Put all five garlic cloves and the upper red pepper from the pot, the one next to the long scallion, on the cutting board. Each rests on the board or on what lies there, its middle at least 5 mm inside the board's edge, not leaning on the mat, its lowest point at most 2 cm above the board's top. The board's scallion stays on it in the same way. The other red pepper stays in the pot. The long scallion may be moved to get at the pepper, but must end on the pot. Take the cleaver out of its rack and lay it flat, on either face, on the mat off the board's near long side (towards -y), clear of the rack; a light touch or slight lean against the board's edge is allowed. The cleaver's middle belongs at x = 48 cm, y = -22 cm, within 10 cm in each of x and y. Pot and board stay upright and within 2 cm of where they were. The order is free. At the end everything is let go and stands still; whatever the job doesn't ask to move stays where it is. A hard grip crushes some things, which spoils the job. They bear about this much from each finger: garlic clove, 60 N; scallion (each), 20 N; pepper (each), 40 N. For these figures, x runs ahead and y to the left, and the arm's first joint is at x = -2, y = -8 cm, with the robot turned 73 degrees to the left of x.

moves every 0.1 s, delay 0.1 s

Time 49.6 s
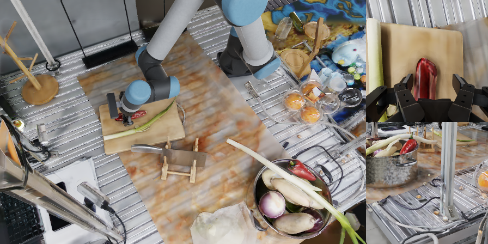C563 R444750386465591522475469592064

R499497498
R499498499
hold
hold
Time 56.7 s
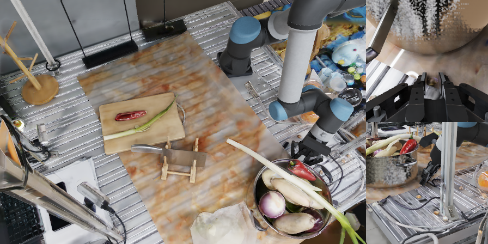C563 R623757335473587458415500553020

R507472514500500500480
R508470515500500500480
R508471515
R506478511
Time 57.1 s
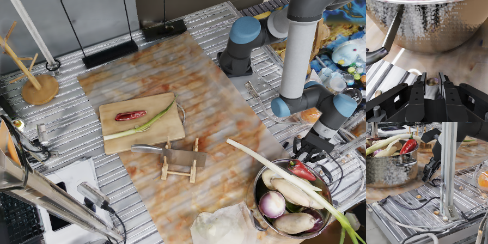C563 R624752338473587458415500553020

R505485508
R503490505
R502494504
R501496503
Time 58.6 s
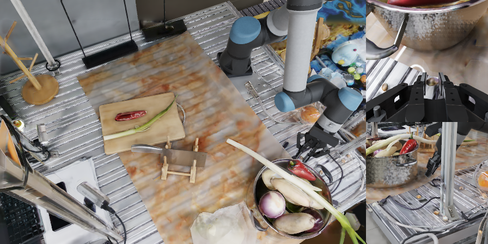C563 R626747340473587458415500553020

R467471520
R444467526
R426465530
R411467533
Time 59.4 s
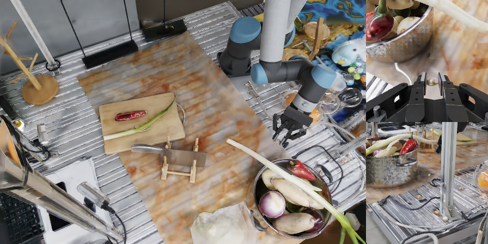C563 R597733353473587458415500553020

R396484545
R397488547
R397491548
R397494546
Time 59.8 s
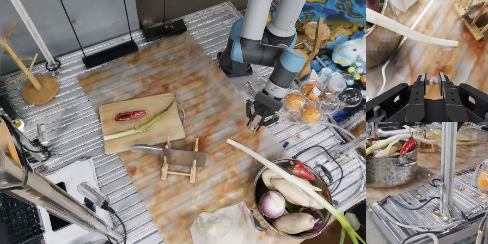C563 R572729365474587458415500553020

R396498543
R394502534
R391506526
R390511513
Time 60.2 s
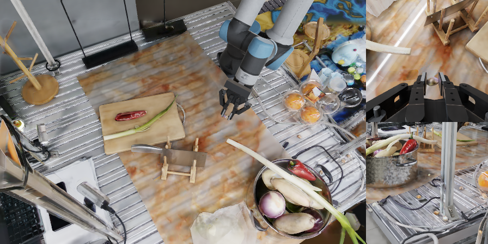C563 R547728375474587458415500553020

R389515503
R390520489
R391524478
R393530468
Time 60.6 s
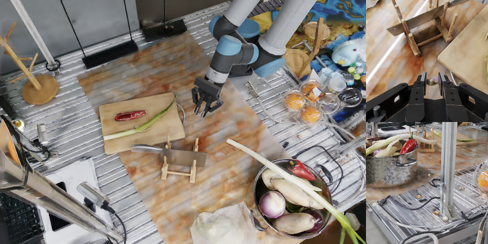C563 R521731377474587458415500553020

R395534462
R404539461
R413543462
R431543469
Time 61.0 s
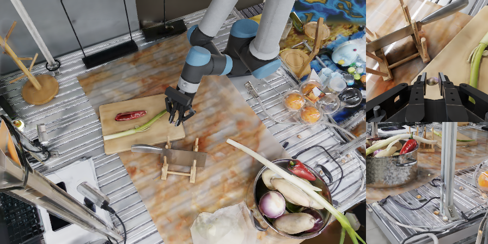C563 R496738369473587458415500553020

R447541476
R464535484
R477529490
R486520495
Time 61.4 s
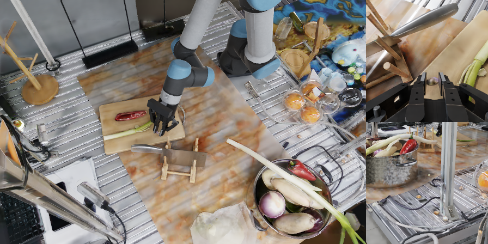C563 R482747363473587458415500553020

R492513498
R495507499500500500514
R497504500500500500509
R497502500500500500509
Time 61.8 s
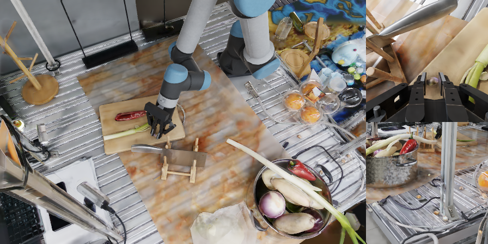C563 R480751363473587458415500553020

R498502500500500500509
R498501500500500500506
hold
hold
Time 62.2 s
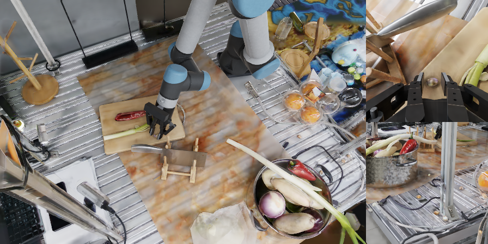C563 R480751363473587458415500553029

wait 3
R503494503
R506488506
R519476514502500498500
R532466520504499497500
R553459528508498495500
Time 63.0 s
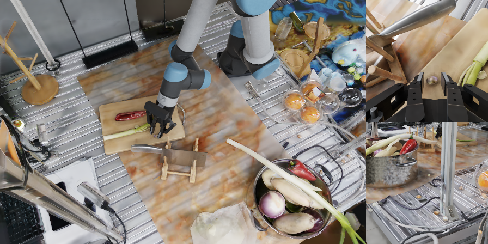C563 R481749364474587458415500553029

R570456533511497494500
R586460533514497492500
R598465531516497491500
R607474525518498490500
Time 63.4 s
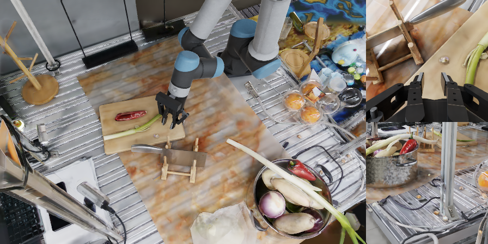C563 R496739370479591465414500552029

R612481519518499490500
R615488512519500490500
R616494506519500490500
R616498502518501491500
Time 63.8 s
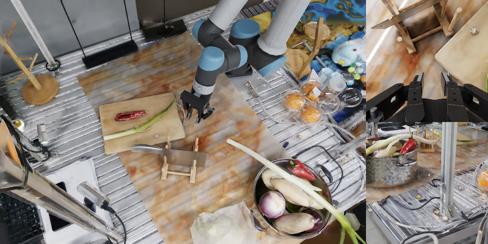C563 R522734374488597478414501551029

R616500498518502491500
R615501496517502492500
R615502494516502492500
R615503494515501493505
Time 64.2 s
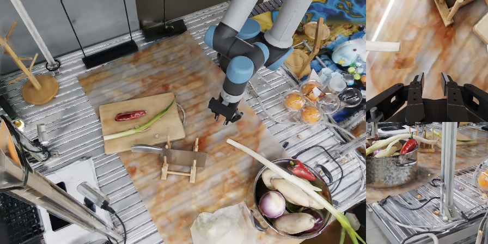C563 R553734372498600495415501552029

R615503494514501493505
R616503494513501493505
R616503494513501493505
R616503494512501494500
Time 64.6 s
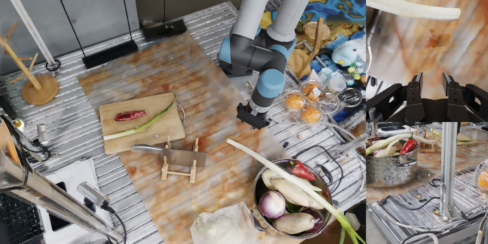C563 R576735369504600504415501553033

R616503495511500494500
R616506496511500495500
R615509497510500495500
R606516499509500495500
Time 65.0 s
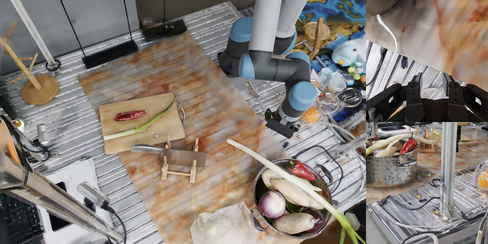C563 R604736367509599514416500554034

R596522501508500496500
R573525503506500497500
R553527505504499498500
R533521505503499499500
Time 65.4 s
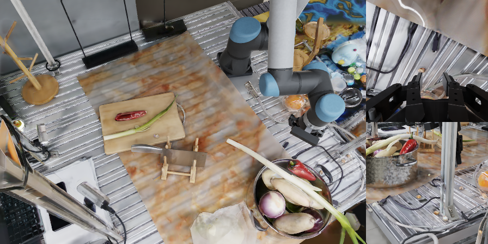C563 R626740366513597520416500554034

R519514504
R510508503
R506504502
R503502501
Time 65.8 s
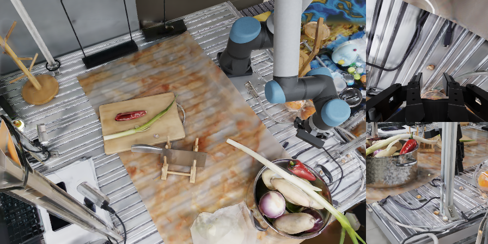C563 R632744366513597522415500553034

R503501501
R502500500
hold
hold
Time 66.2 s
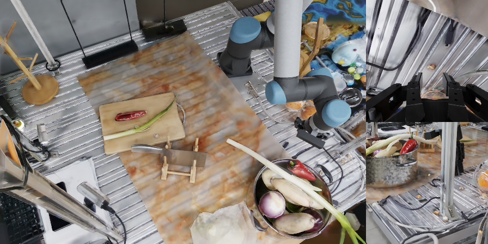C563 R633745366513597522415500553034

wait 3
R500506502
R501512504
R503523507
R505532510
R505534510
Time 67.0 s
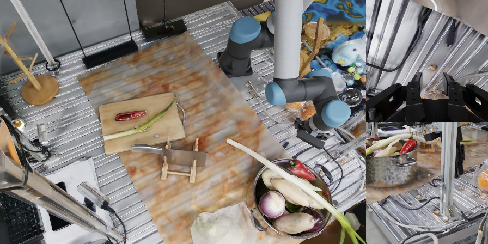C563 R633747367513597522415500553034

R505533510
R504528508
R503523507
R501516505
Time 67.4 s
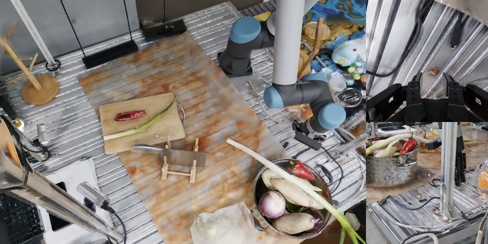C563 R635754368513597522415500553034

R501511504
R500507503
R500504503
R500503503500500500466
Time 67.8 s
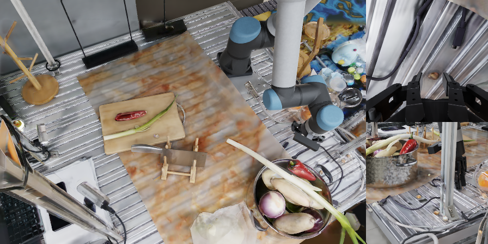C563 R635757369513597522415500553034

R499502503500500500466
R499496501500500500466
R498490499
R497479496500500500478
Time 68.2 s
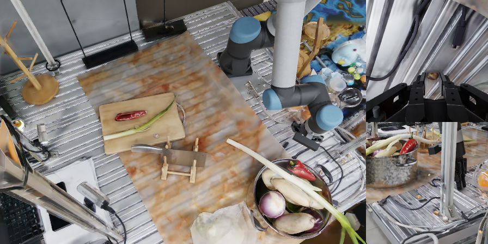C563 R635757369513597522415500553020

R495469493500500500481
R495466491500501500481
R495466490499501500481
R496474491
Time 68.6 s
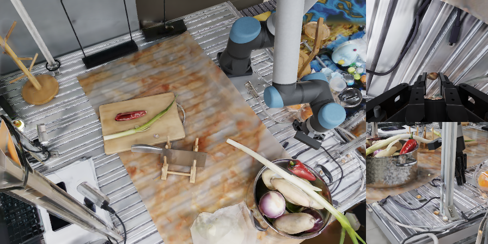C563 R635752369513596523415499553019

R497482493
R498488494
R498492495
R498494496
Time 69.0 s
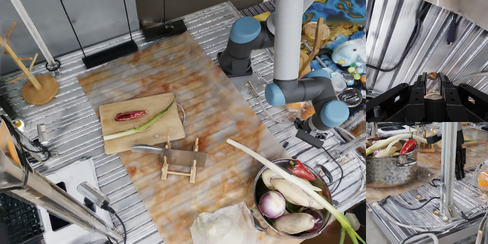C563 R634748368513597522415499553019

R498495496
R499496496
R499497497
R499498498
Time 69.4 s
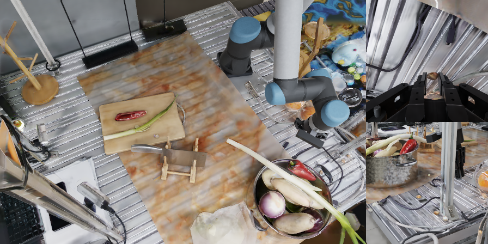C563 R634747367513597522416500554019

R500500499
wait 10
R496494501
R492488500
R474479500
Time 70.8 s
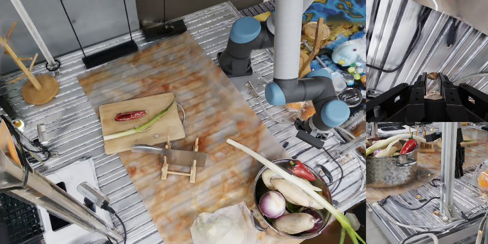C563 R633747367513597522416500554019

R458473500
R435470502
R417469504
R403472507
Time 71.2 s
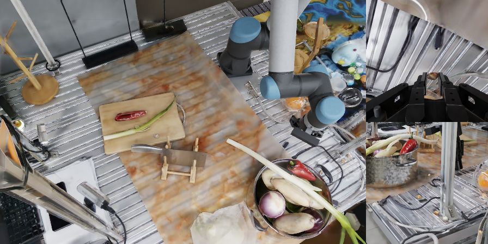C563 R625741367513597522416500554019

R395475509
R390479511
R388482512
R387485512
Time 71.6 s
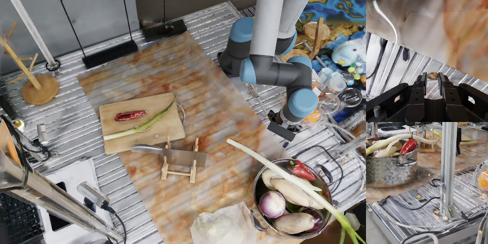C563 R601735369514597522416500554019

R386488513
R386492513
R386495513
R386499512
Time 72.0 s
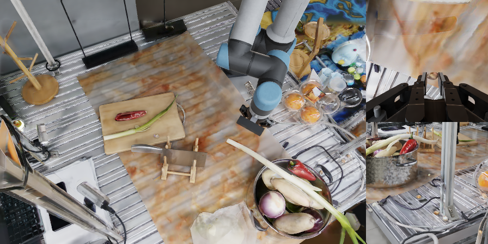C563 R574733372514597522416500554019

R386502512
R385505510
R385508508
R385512506
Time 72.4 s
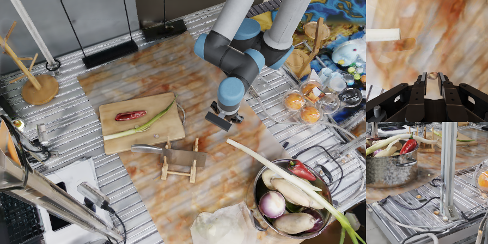C563 R544734376514597522416500554019

R385515504
R385520503
R386523502
R394529501
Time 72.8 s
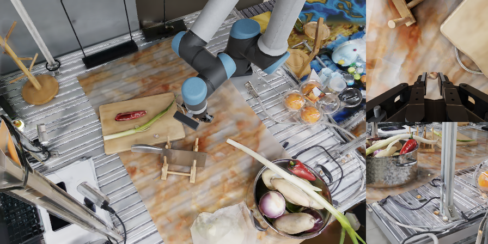C563 R520737377514597522416500554019

R403533501
R423535500
R441535501
R461531501
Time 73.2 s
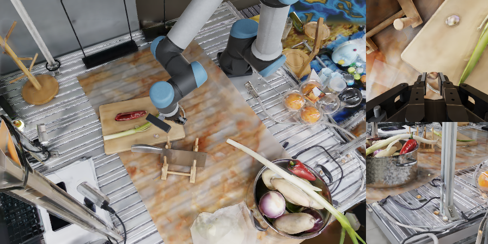C563 R497745377514597522416500554019

R475526501
R485517501
R491510501
R494505500500500500514
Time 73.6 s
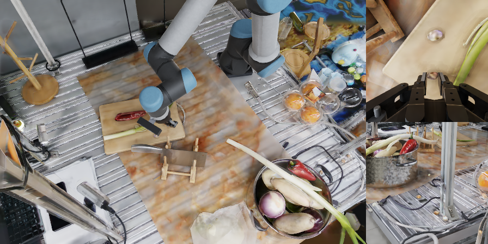C563 R490751378514597522416500554019

R496501500500500500510
R497500500500500500510
R497499501500500500510
R498499501500500500507
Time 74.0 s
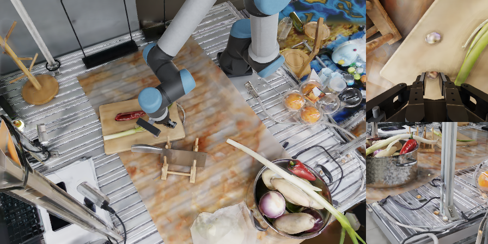C563 R490752378514597522415500553026

hold
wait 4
R502492498
R504484496
R518471494499500501500
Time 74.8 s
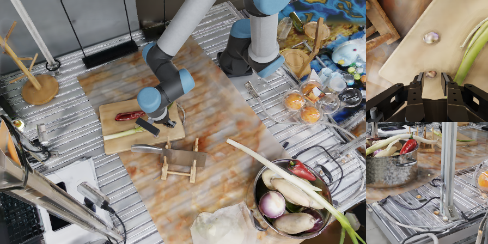C563 R489752378514597522416500553029

R533460493498501502500
R557456493496501503500
R578455494495502503500
R595461493494502503500
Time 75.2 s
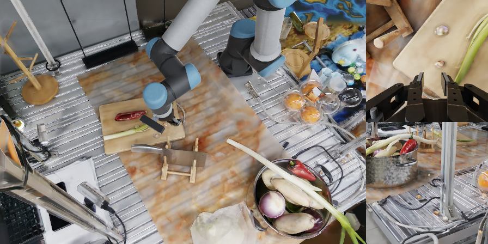C563 R496744376513597520416500554029

R606467492494502504500
R612474490494502504500
R615480488494502504500
R617485486494502504500
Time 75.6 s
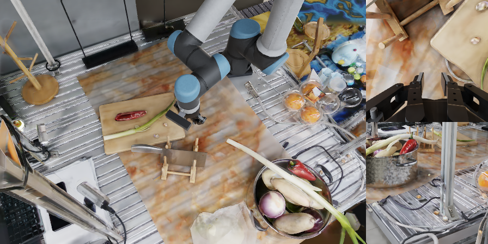C563 R523734373510598515417500556029

R618489484494502504500
R618492483494502503500
R618494482494502503500
R618496481494502503500
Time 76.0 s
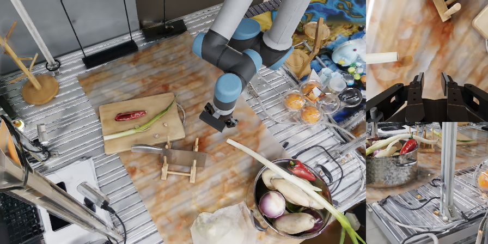C563 R547732368507599511418499557029

R618497480494502504500
R617498479494502504500
R617499478494502504500
R617500476494502503500
